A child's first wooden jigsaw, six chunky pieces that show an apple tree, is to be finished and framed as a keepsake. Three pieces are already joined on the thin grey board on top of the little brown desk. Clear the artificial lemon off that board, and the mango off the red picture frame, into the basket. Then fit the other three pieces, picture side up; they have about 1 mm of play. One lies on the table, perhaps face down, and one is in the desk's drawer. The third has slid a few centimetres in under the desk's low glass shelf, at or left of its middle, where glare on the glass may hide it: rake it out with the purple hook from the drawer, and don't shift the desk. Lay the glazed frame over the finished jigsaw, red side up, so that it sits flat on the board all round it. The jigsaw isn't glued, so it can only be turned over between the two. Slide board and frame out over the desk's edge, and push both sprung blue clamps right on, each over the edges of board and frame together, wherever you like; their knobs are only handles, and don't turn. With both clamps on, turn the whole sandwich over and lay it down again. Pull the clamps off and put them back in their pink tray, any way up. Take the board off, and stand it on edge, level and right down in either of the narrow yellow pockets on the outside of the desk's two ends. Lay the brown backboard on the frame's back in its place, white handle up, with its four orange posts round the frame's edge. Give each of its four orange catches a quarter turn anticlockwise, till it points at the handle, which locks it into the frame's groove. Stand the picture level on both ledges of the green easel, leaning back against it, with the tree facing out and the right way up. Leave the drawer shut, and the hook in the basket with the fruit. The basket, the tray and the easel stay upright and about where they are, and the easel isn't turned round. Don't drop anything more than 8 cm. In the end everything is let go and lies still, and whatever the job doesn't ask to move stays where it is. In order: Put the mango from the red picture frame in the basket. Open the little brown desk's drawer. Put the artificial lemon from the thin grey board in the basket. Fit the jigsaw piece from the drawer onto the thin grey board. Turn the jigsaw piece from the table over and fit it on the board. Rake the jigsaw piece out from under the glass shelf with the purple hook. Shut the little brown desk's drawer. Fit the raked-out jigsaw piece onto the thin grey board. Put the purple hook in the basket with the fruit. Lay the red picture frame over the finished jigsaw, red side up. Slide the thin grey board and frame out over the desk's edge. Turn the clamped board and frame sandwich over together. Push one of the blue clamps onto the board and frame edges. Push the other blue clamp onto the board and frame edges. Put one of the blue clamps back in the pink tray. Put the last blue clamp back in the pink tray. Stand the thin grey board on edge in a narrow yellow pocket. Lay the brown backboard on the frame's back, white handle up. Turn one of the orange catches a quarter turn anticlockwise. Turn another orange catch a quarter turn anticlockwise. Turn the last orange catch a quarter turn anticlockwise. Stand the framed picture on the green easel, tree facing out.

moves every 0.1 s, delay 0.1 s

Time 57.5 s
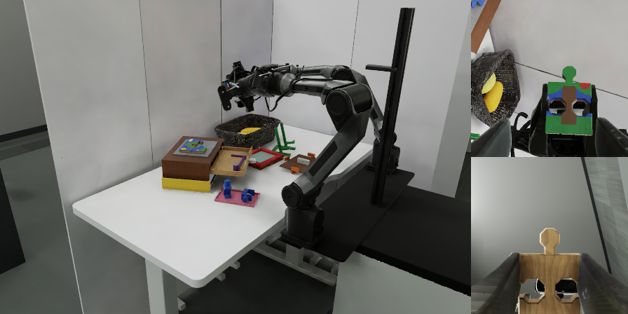C522 R495569568432508427528594484038 L501568557466529589469407519055

L500487501503499502500
R500500500500500500504 L500487500503499502500
L500486500503500503500
R500500500500500500490 L500485499503500504500
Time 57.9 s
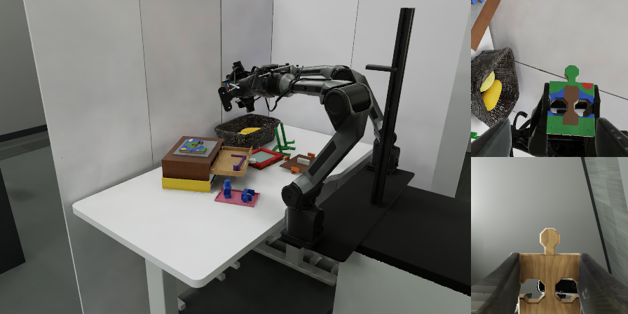C522 R495569568432508427528594484038 L502568558466529589468407518055

L500486499503500504500
R500500500500500500504 L500488499503499503500
L501491499
R500500500500500500490 L501494499
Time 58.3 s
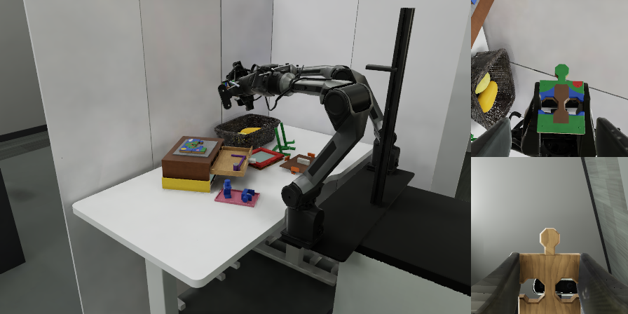C522 R495569568432508427528594484038 L501566558465527590470406517055

L501497499
R500500500500500500504
hold
R500500500500500500490
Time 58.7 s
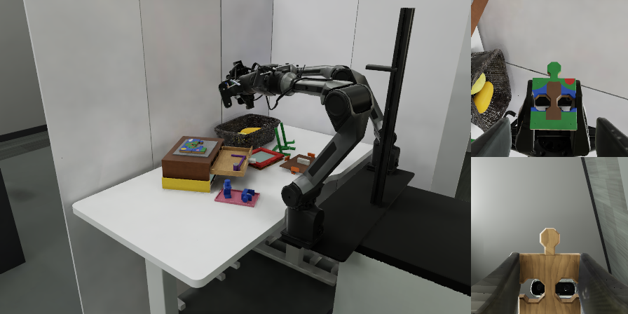C522 R495569568432508427528594484038 L501565557464526590471405515055

hold
R500500500500500500504 L498502507500501500500
L495503513
R500500500500500500490 L494503515499501501500
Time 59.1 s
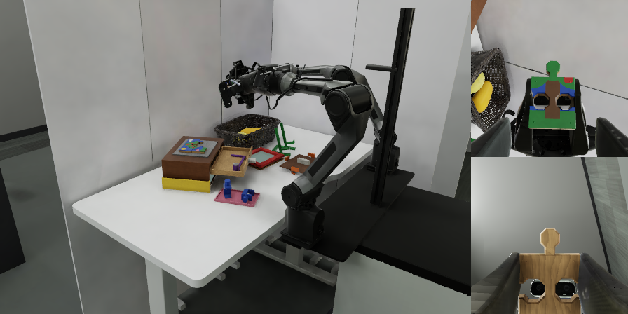C522 R495569568432508427528594484038 L502564558464525590471405515055

L494505515
R500500500500500500504 L495506513
L496506512
R500500500500500500490 L496506511498501501500
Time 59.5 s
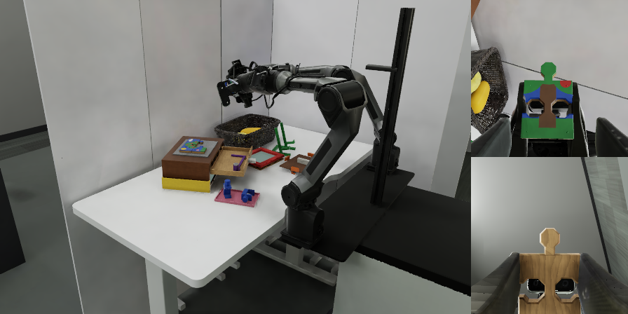C522 R495569568432508427528594484038 L500565562465525590472405515055

L497505511
R500500500500500500504 L499505511
L500505511
R500500500500500500490 L500505507
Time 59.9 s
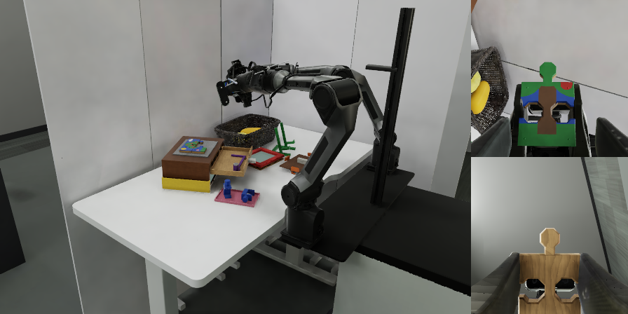C522 R495569568432508427528594484038 L500565565466525591472405516055

L499505504
R500500500500500500504 L498505502
L498505502
R500500500500500500490 L498505502
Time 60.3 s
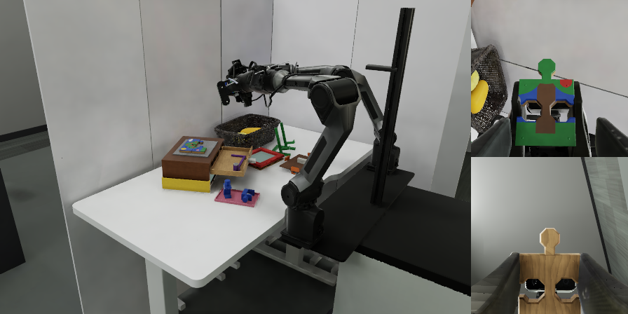C522 R495569568432508427528594484038 L501565566466525591472405515055

L498505502
R500500500500500500504 L498504502
L499502501
R500500500500500500490
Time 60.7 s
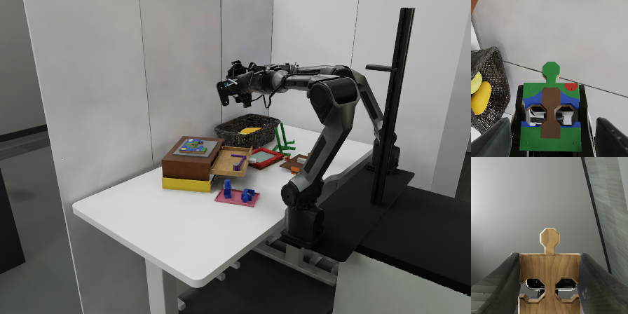C522 R495569568432508427528594484038 L500566567466526590472405517055

hold
R500500500500500500504
L500500500500500500476
R500500500500500500490 L500500500500500500476
